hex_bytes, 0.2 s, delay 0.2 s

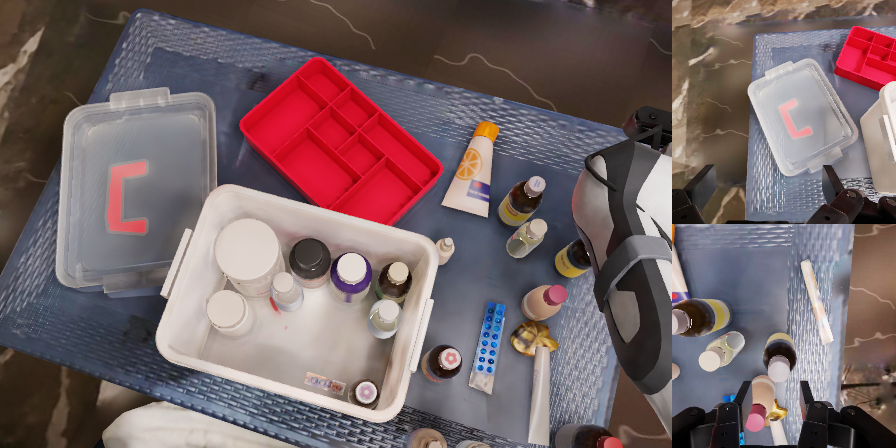R 376 810 243, 1 100 0, 95 -1 -31, 43. L -450 603 203, 16 86 48, 94 1 -34, 88. Camera 999, 0 95 30, 100 0 0

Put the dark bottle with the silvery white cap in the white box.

80280590E80080080081A800800800800800800000
